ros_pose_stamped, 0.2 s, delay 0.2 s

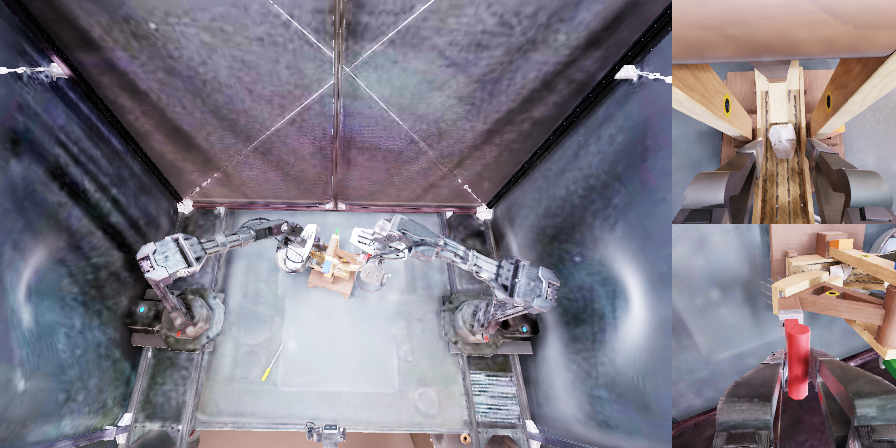R 154 -100 269, 4 17 -98, 27 95 18, 13. L 188 30 104, -16 -54 -82, -95 30 -1, 34. Camera -165 3 1142, 42 -1 -91, 1 -100 1
right_pose: {position: {x: 0.1541, y: -0.1004, z: 0.2690}, orientation: {x: 0.137, y: 0.986, z: 0.089, w: 0.010}}
right_gripper: {position: 0.0127}
left_pose: {position: {x: 0.1883, y: 0.0300, z: 0.1043}, orientation: {x: 0.564, y: -0.771, z: 0.179, w: 0.236}}
left_gripper: {position: 0.0340}

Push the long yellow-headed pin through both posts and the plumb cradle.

right_pose: {position: {x: 0.1542, y: -0.1004, z: 0.2690}, orientation: {x: 0.137, y: 0.986, z: 0.089, w: 0.010}}
right_gripper: {position: 0.0005}
left_pose: {position: {x: 0.1692, y: 0.0670, z: 0.1285}, orientation: {x: 0.516, y: -0.812, z: 0.173, w: 0.212}}
left_gripper: {position: 0.0335}
